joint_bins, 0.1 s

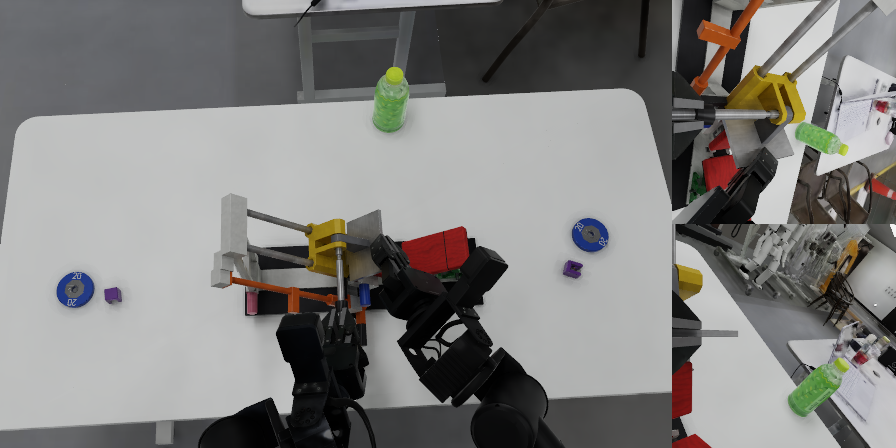R joints 6 -20 25 -116 -67 13 -29, 476 -64 185, 87 34 -36, -1 -72 -70, 6. L joints 8 17 -37 -135 55 37 64, 366 6 201, 80 -18 -58, -2 -96 27, 10. Camera 154 25 1107, 37 -2 -93, -6 -100 0

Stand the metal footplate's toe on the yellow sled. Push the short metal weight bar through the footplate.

128 128 128 128 128 128 128 0 126 128 129 129 129 129 128 0
